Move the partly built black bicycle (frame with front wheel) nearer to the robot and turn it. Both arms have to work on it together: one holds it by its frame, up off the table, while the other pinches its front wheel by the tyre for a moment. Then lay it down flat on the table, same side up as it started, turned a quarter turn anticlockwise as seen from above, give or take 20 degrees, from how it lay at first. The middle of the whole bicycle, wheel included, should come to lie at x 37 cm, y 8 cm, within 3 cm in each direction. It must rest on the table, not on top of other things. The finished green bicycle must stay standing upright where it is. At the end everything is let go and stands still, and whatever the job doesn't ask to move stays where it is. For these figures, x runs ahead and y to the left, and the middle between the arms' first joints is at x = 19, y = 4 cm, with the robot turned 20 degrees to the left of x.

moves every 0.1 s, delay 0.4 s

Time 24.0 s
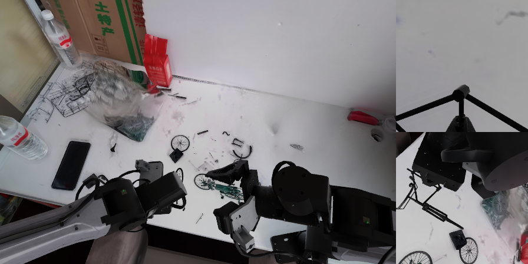C561 R513621276419554524477433571093 L479662283509595530599488507002

L485522495500481510499
L484526496500486512499
L484518496501491511499
L484513497501495510499
L486509498502498509499
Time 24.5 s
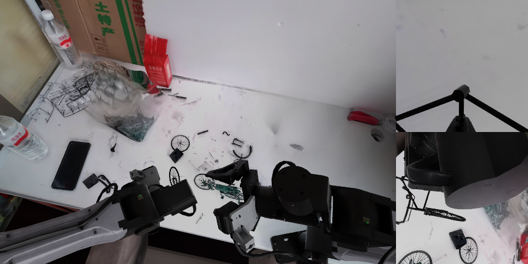C561 R513621276419554524477433571093 L480666281501596529591487539002

L487510499502499509499
L486512498502499510499
L487511499502499510499
L488510499502500510499
L488509499502500509499
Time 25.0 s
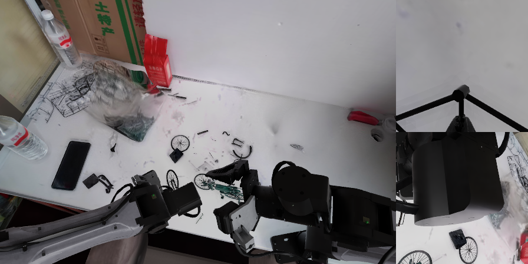C561 R513621276419554524477433571093 L480673280494596526588492547002

L486508498502500509499
L486506498502500509499
L486506498502500509499
L486506498502500509499
L486506498502500509499
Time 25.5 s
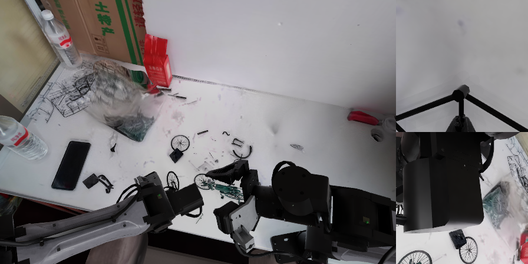C561 R513621276419554524477433571093 L480676280492596525588495548002

L486505498502500508499
L486505498501500508499
L487505498500500507499
L489504497500500505499
L492503497499500503499
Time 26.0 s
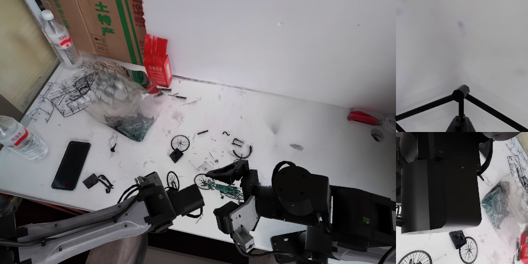C561 R513621276419554524477433571093 L480677280490596526588496547002

L493503497499500503499
L494503497
L494504497
L495503497
L496503497
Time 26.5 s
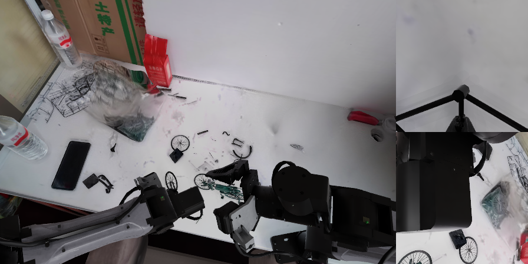C561 R513621276419554524477433571093 L478677280487595528588498547002

L497503497
L497503498
L497503498
L497503497
L497503498
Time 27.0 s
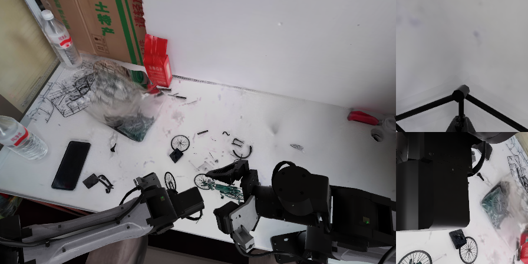C561 R513621276419554524477433571093 L477677280485595528588500547002

L497503498498500501520
L497503498498500500520
L498503497498500500515
L498503497
L498503497
L498503497
L499498498498500499500
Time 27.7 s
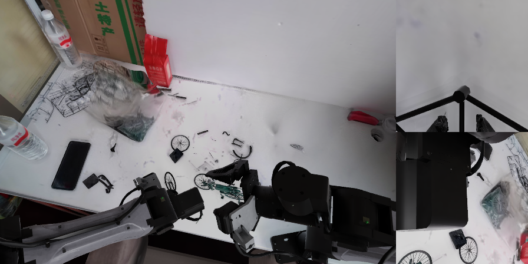C561 R513621276419554524477433571093 L477677280485594529588500547020

L501493498499500498500
L501482499500500495500
L502471499501500493500
L503455497503500489500
L509440497505501484500
L515427496506502480500
L521421495508503477500
L520434495506503480540
L516449495505502484540
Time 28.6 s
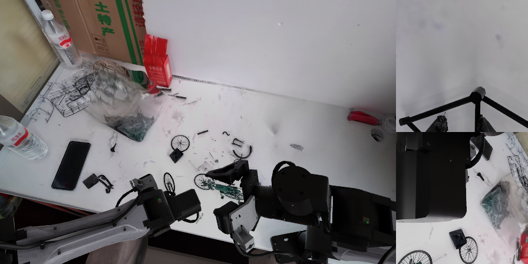C561 R513621276419554524477433571093 L473675279483594528588502547020

L514465498503501487540
L513472500502501489534
L513473501502501489525
L514472501503501488509
L514472501503501488500
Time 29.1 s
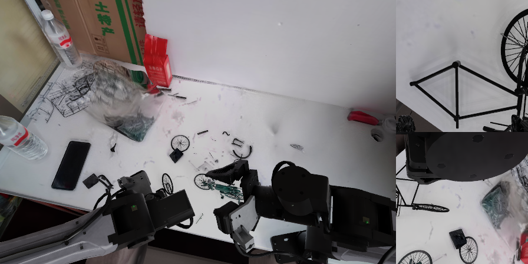C561 R513621276419554524477433571093 L475659277496594534589488545064

L515472502503501488500
L515473502503501488500
L514479502502501490500
L512488503502500493500
L509495503501500496500
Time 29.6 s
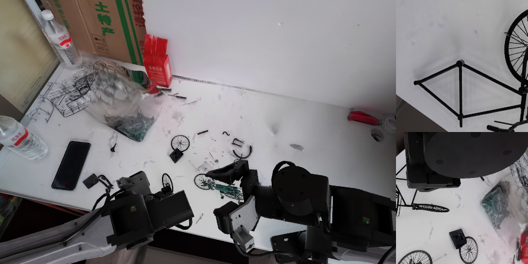C561 R513621276419554524477433571093 L475658276496594534589488545093

L508497502
L506498502
L504499502
L501501501
L500502501
